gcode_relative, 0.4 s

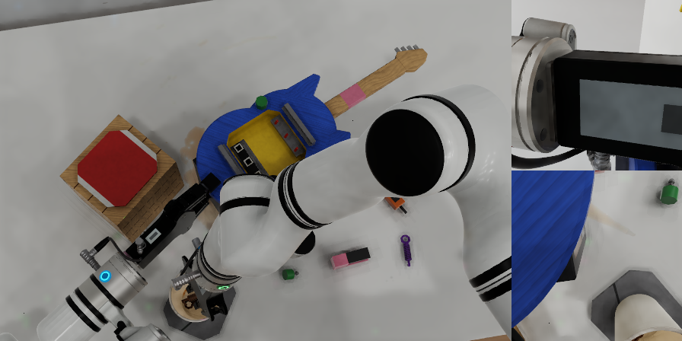R 237 65 76, -5 24 -97, -97 -23 -1, 17. L 360 17 151, 54 -84 0, -1 0 -100, 18. Camera 109 15 1037, 28 -6 -96, -22 -97 0

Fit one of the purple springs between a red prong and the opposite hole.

T1 G91 G1 X-0.4 Y-2.2 Z28.8 A0.0 B0.0 C0.0 S16.1
T2 G91 G1 X0.0 Y0.0 Z0.0 A0.0 B0.0 C0.0 S0.0
